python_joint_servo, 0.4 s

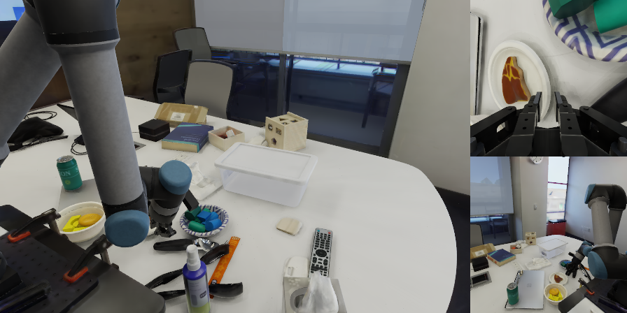R joints -223 -46 135 -164 -62 -31, 419 -47 40, 15 51 -85, -23 -82 -53, 17. Camera -69 -619 641, 76 46 -46, 51 -86 -2
arm.servo_j([-3.890, -0.800, 2.358, -2.854, -1.078, -0.539])
arm.gripper.move(0.017)

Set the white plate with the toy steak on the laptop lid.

arm.servo_j([-3.864, -0.753, 2.352, -2.909, -1.070, -0.511])
